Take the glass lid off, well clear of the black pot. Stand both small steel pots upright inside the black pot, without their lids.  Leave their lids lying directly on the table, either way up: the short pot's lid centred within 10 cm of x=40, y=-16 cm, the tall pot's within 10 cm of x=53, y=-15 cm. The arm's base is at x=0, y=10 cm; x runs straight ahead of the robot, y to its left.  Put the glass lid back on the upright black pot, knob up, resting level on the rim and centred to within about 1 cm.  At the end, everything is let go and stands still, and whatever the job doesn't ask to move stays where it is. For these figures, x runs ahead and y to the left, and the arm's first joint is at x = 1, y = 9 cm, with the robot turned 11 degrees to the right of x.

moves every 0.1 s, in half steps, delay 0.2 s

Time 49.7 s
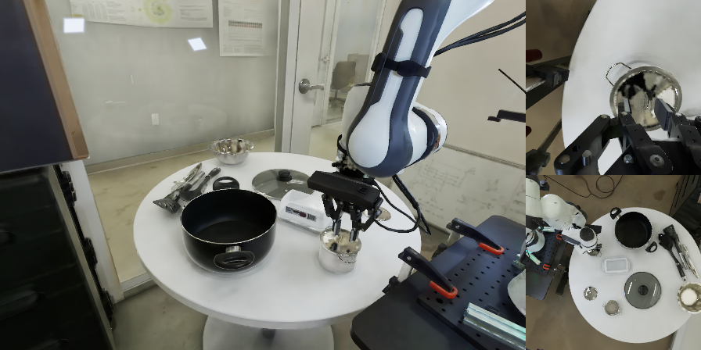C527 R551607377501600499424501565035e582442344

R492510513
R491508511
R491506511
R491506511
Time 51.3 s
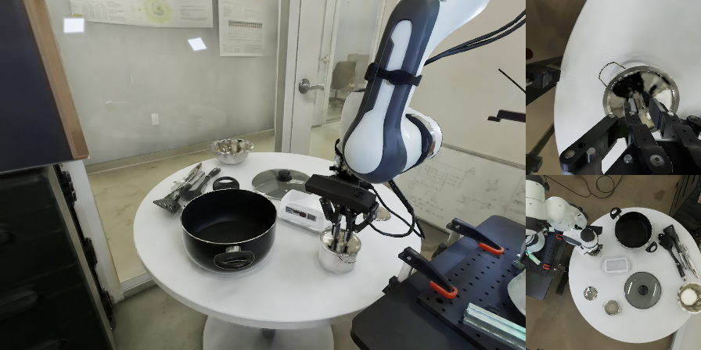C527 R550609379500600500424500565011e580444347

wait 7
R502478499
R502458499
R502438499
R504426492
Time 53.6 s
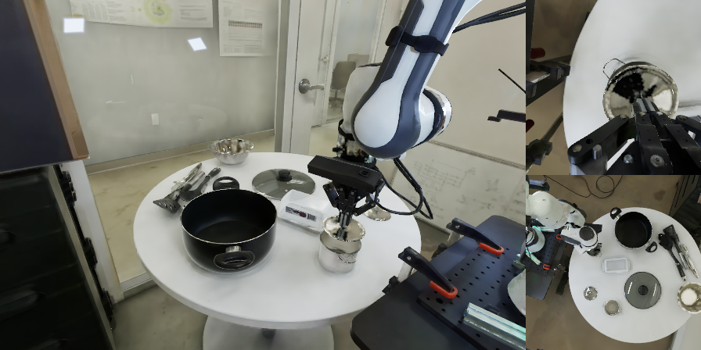C527 R550598379500600500424500565002e589436339

hold
R503484515
R506468530
R512462555
R514462576
R515470590
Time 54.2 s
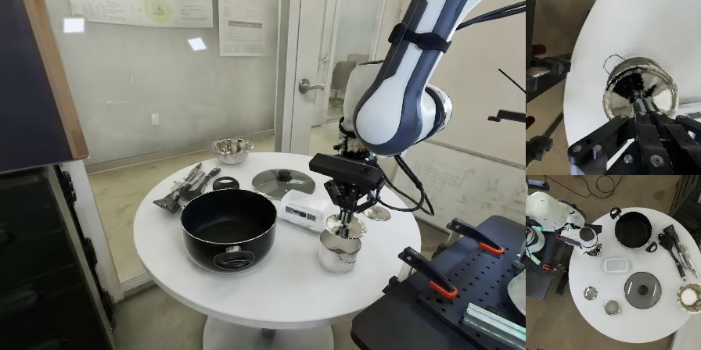C527 R551597381501600500424501565002e591436339

R518482598
R521492603
R522500604
R521508605
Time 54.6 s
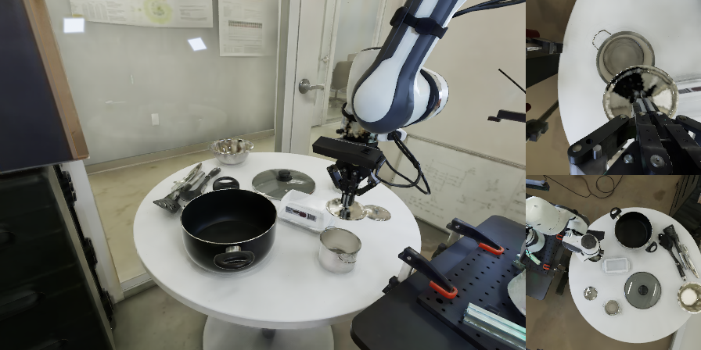C527 R555591393499600500425500567002e595435340

R519516607
R519522607
R517526608
R519528609
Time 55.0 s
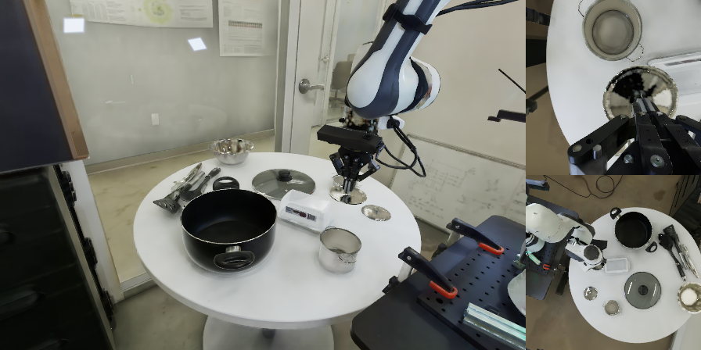C527 R558590405499600500425499566002e596436344

R519530609
R516534609
R515540607
R512550604
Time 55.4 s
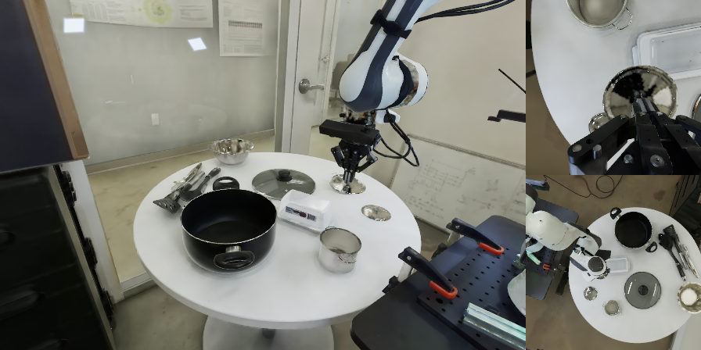C527 R562590419500600501425499566002e594439350

R512560600
R509574592
R505586587
R501600575
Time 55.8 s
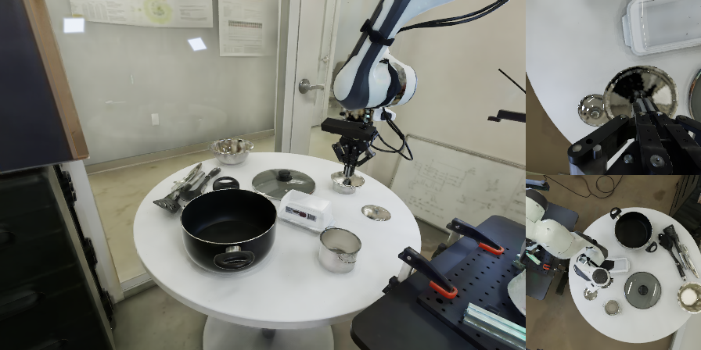C527 R567593434501600501425500566002e591444358

R497610566
R493616549
R491612539
R489592530
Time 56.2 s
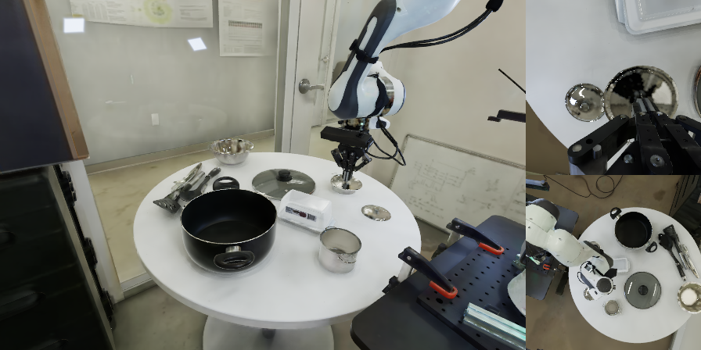C527 R569604442502600499425502566002e587452367

R487582524
R488572521503498505498
R488566518503498505498
R489554515503498505498
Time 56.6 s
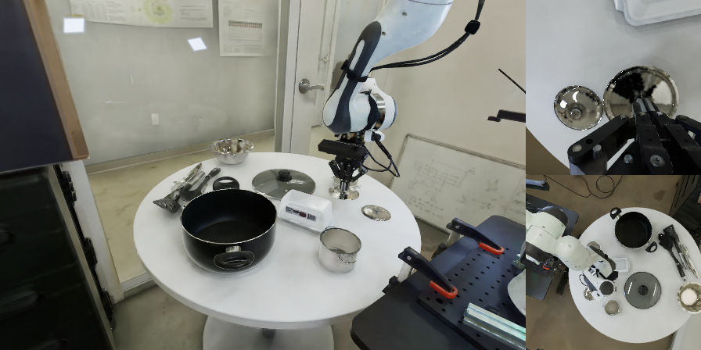C527 R569613444502600498425503566002e585459373

R489552515503498505498
R490548514503498505498
R490550514503498505498
R492550513503498505498
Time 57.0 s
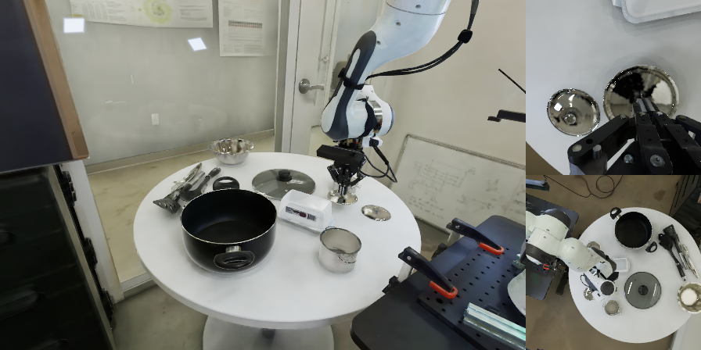C527 R569616444502600498425503566002e584462375

R491550511503498505498
R491552511503498505498
R491546511503498505498
R493540510503498505498
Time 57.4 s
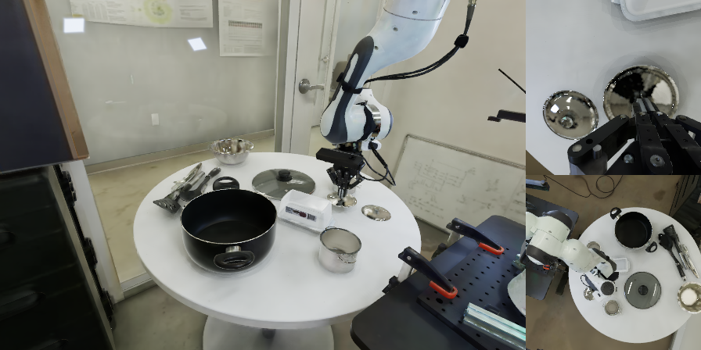C527 R569619444502600498425503566002e583464376

R493534510503498505498
R493532510503498505498
R493530510503498505498
R491530509503498505498
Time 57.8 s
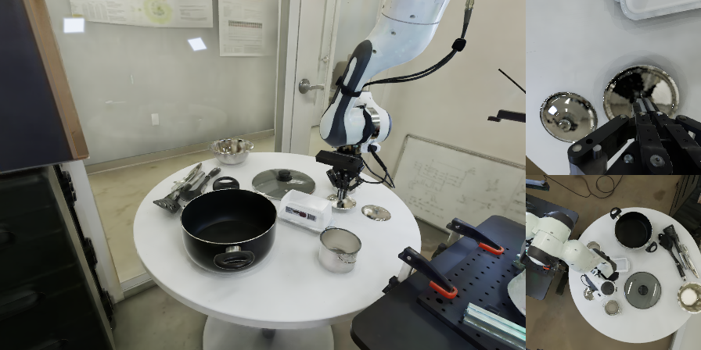C527 R569620444502600499425503566002e583465377

R495528506
R496522505
R498512504
R498502504
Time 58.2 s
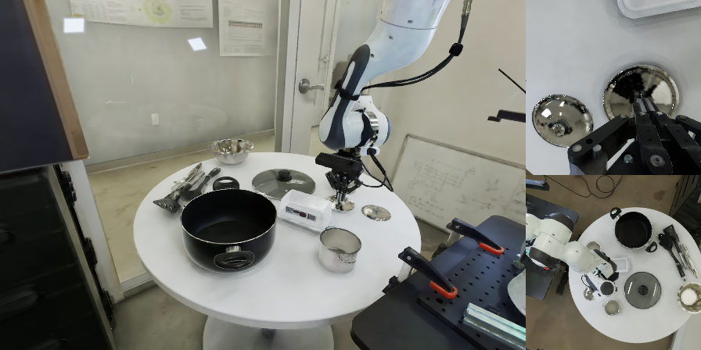C527 R568624445500600500425500566002e583467378

hold
hold
hold
hold
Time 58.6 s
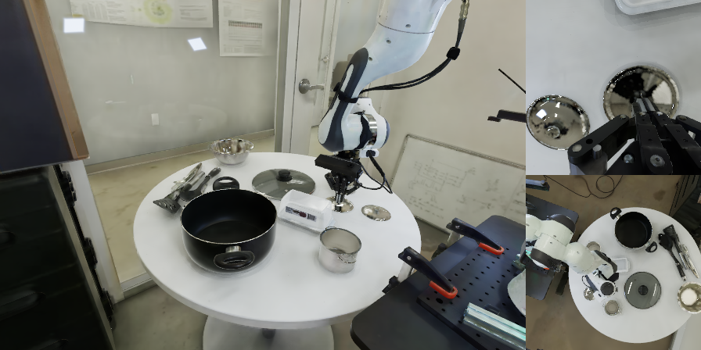C527 R568624446500600500424500565002e583468379

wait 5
R500498497500500500533
R500498497500500500533
R500498497500500500530
R500498497500500500520
R500480497500492500511
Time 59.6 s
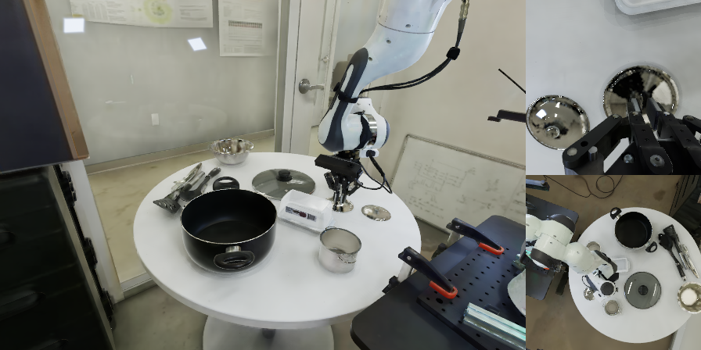C527 R568624446500600500424500565019e583468379

R500462497500484500500
R501450502500468500500
R504440502499456498500
R508440501496450498500
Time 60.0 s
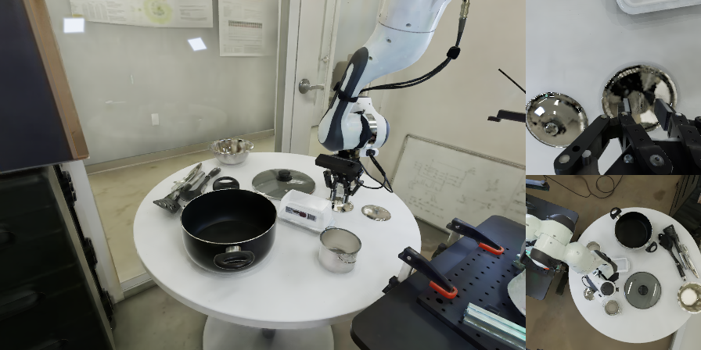C527 R567623447500600501422499562035e583468379

R513442501496448498500
R515448507494446499500
R516452508494444499500
R515458514493444497500
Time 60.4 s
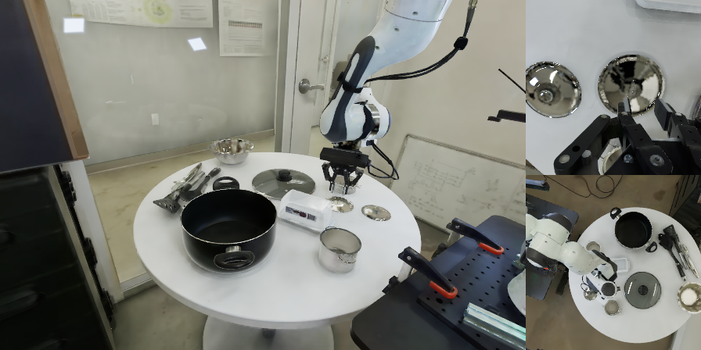C527 R567616450499600502408499538035e586464378

R512464521495444496500
R510468527496444498500
R509474533496444498500
R510478535496444498500
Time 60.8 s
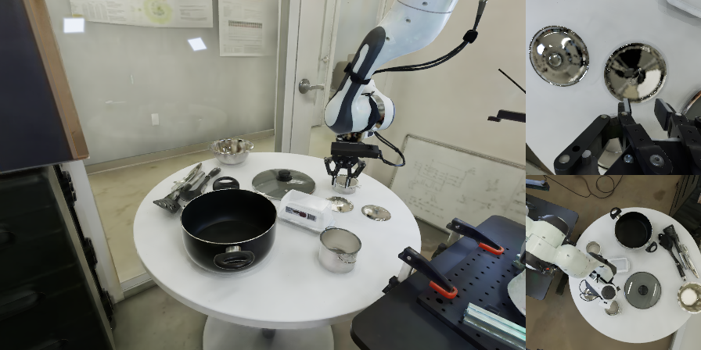C527 R568612453499600502401499515035e590462378

R512480538495444496500
R512486541497444495500
R510490542497446495500
R508498531497460495500
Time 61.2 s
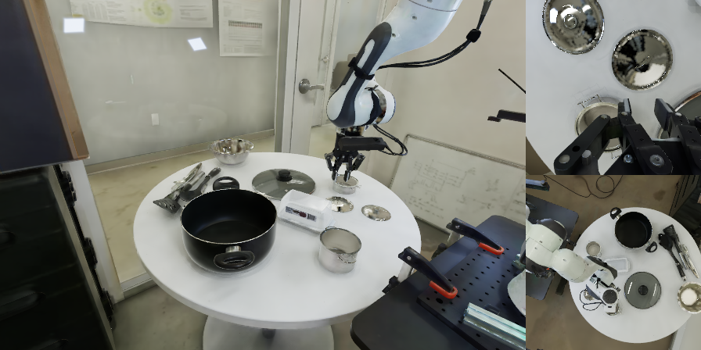C527 R569609458499600502401499487035e594461380

R508504529495464496500
R507506527495466496500
R507506527498468497500
R507506524498474497500
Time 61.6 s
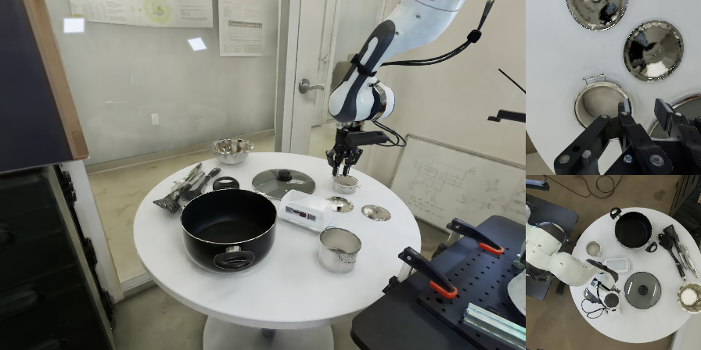C527 R570607462499600501406499466035e596462381

R509506523497476495500
R508506521497476495500
R507506524497476495500
R508506521497480495500
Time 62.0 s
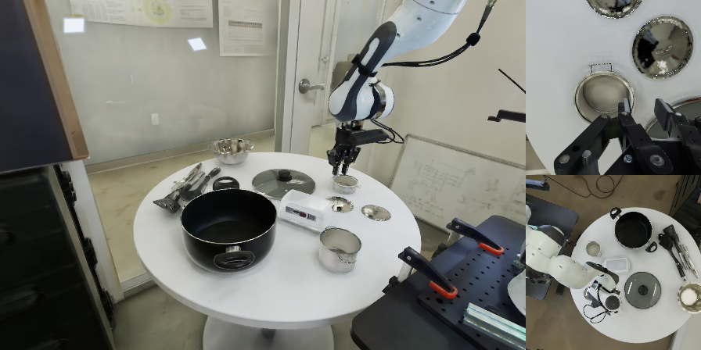C527 R570607465498600502412499453035e598464383

R507508517497486495500
R508508511497492495500
R506506508497494495500
R506506505497496495500
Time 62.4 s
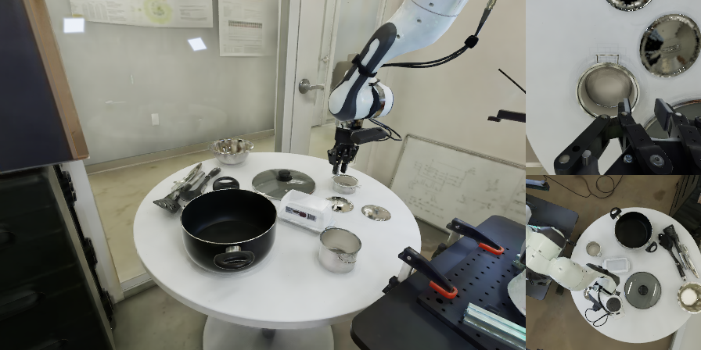C527 R570608468498600502415499447035e599465384

R505504504497496495500
R508504504
R505504504
R503504505
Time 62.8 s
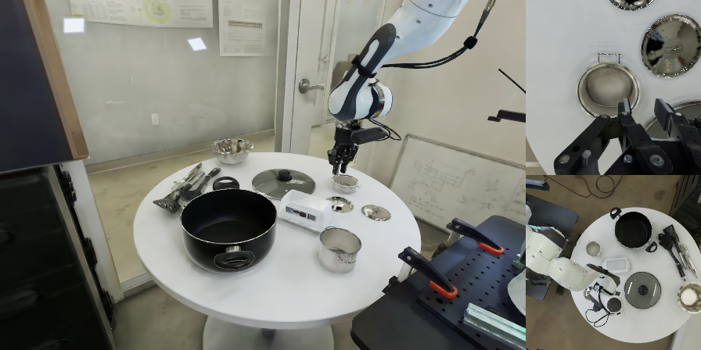C527 R570608468500600501416500445035e599465384

hold
hold
hold
hold
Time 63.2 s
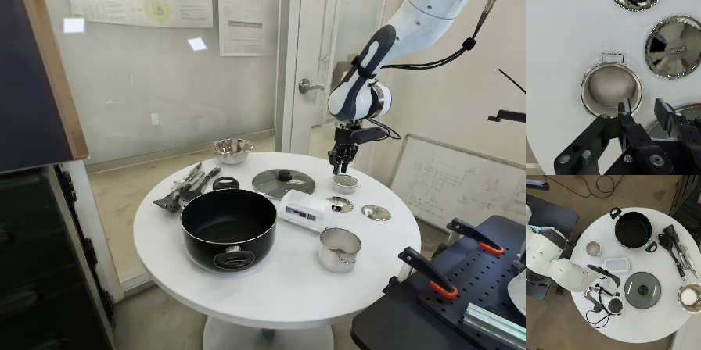C527 R571608468500600500417500444035e599466385

hold
hold
hold
hold
hold
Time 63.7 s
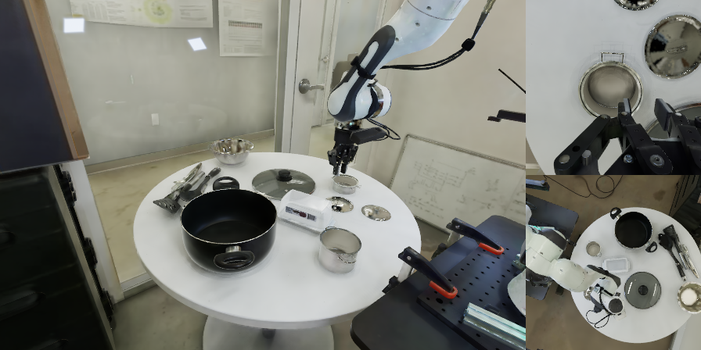C527 R571609468501600500417500445035e599467385

hold
R499518498
R499536498
R499536498
R498544504
R497544510
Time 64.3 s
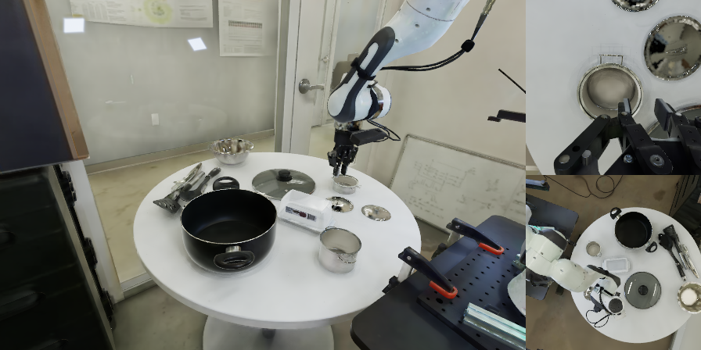C527 R571610467501600499416500445035e599467386

R495542513
R495532513505500504500
R495528513507500503500
R495524513507500503500
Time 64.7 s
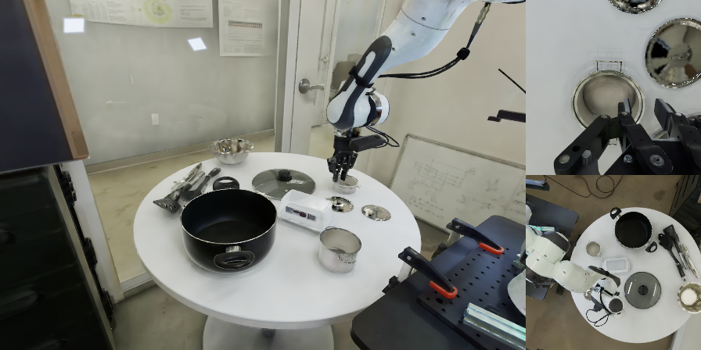C527 R571616466501600497416500445035e598471388

R495524513507500503500
R496524512507500503500
R496526512
R496526512
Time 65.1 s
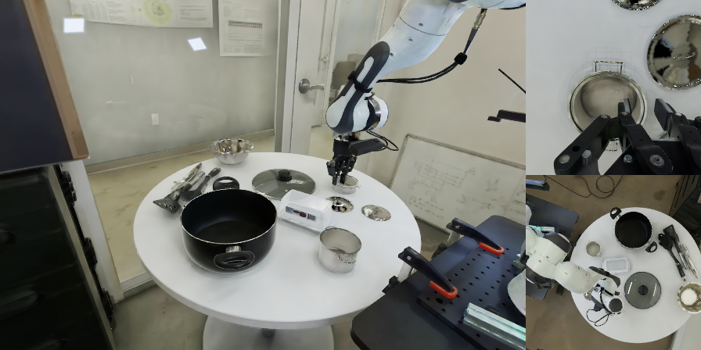C527 R571619467501600498416500445035e598473389

R496522512
R498516514
R498510514
R498506514
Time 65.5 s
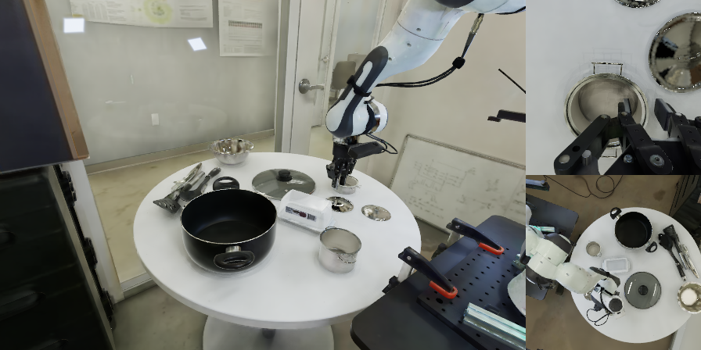C527 R571621467501600498416500445035e598474389

R496506512
R498506511
R499506508
R499506506
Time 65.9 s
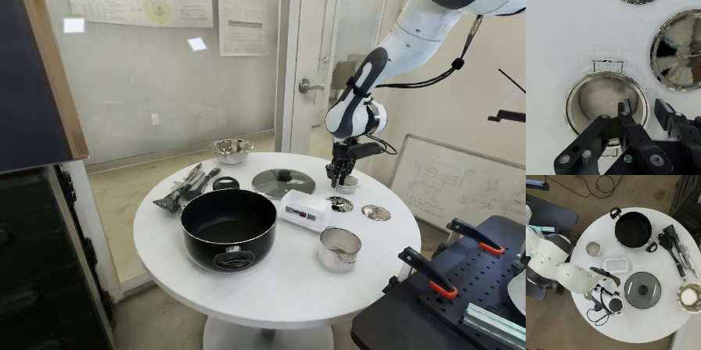C527 R571621468500600499416500445035e598475390

R500502503
R501500502
hold
hold
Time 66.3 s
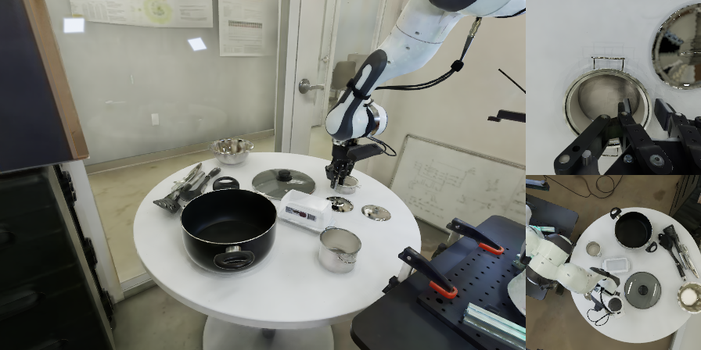C527 R570622468500600500416500445035e597476390

R503498500499500498465
R502498499499500498465
R502500499499500498468
R502500499499500498479
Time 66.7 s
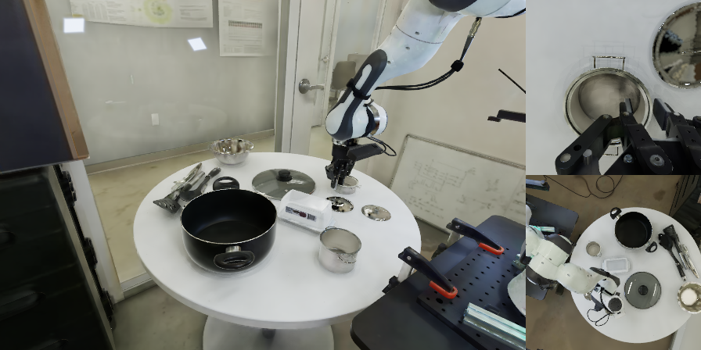C527 R570622468500600501416500445021e597476390

R503500498497500500489
hold
R502500496
R502500496
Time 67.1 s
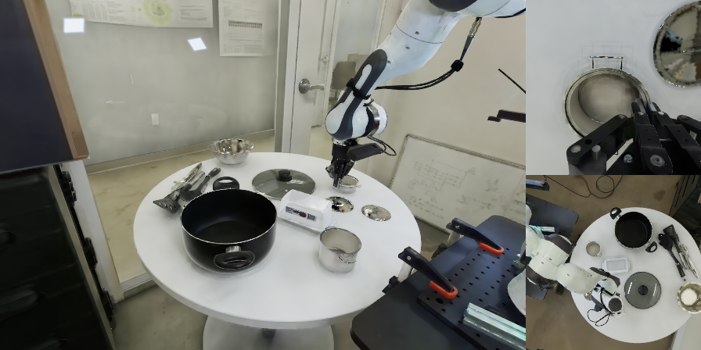C527 R570622469500600501416500445004e597476390

R502500496
R502502496
hold
hold
R500478497
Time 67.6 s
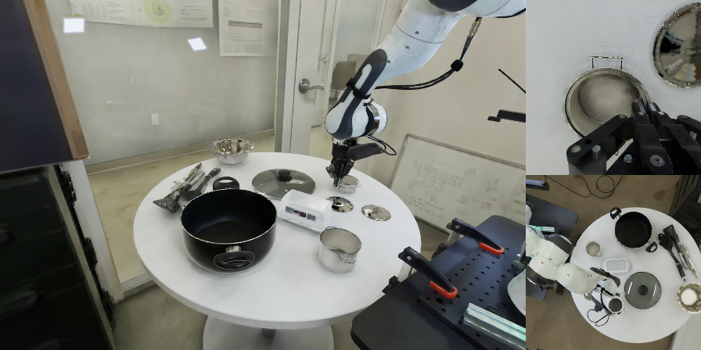C527 R571622469500600500416500445004e598476390

R499454498
R491428491500504500496
R481402484501506502496
R465394468501510502496
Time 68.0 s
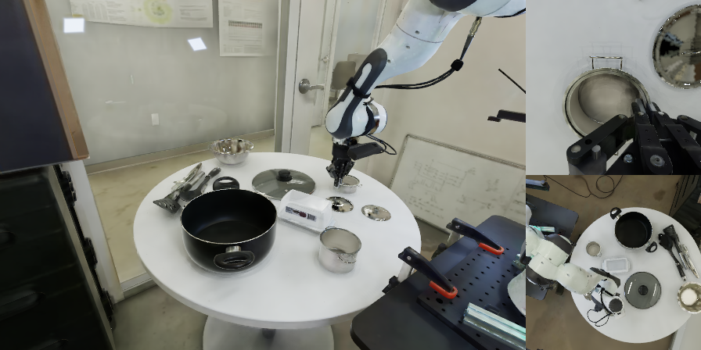C527 R571620469501600499416500445004e598474389

R453396447501510502496
R440410429501512502496
R436424420501512502496
R436436416500512500496
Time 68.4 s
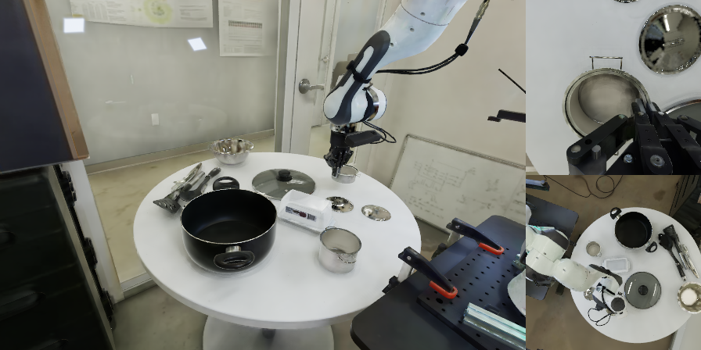C527 R565608467501600500414501449004e596467385

R437442417500512500496
R438448419500512500496
R439450421501514502496
R442454421501514502496
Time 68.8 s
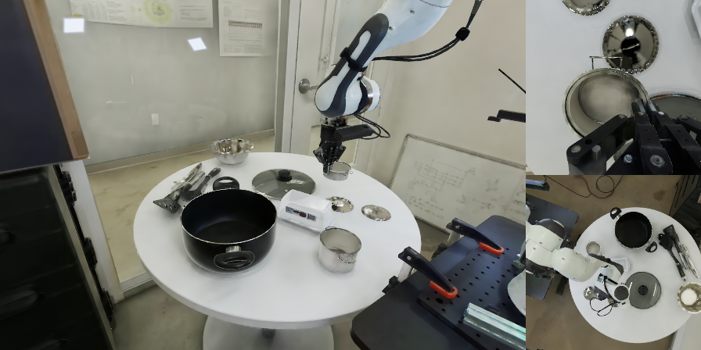C527 R556603459501600500412501452004e593461379

R442456421501514502496
R440456422501512502496
R439456423501512502496
R439456423501514502496
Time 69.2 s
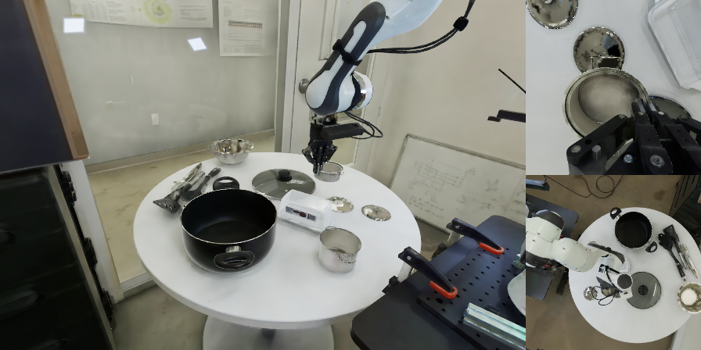C527 R545600449501600499410500457004e589457374

R439458423501514502496
R440458425501514502496
R441458424501512502496
R441458424501512502496
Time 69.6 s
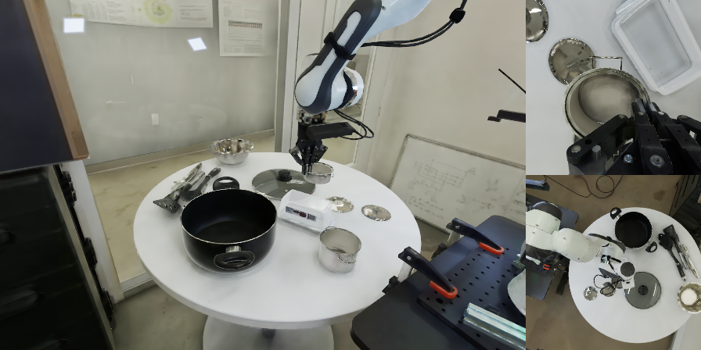C527 R535597440501600499408501461004e586455369

R441458424501514502496
R440458425501514502496
R441458427501514502496
R441458427501512502496
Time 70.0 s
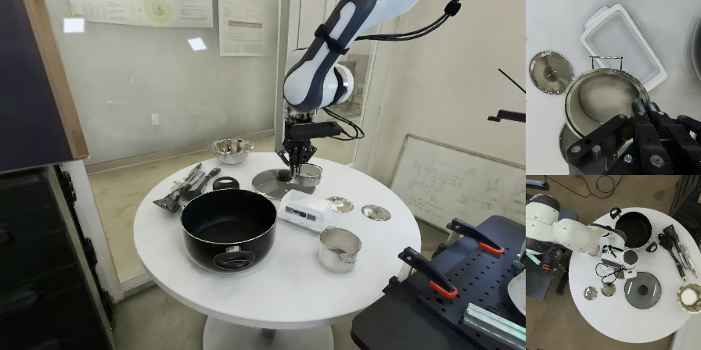C527 R523593430501600500406501467004e582452363

R441460427501512502496
R441460427501512502496
R439460428501514502496
R439460428501514502496
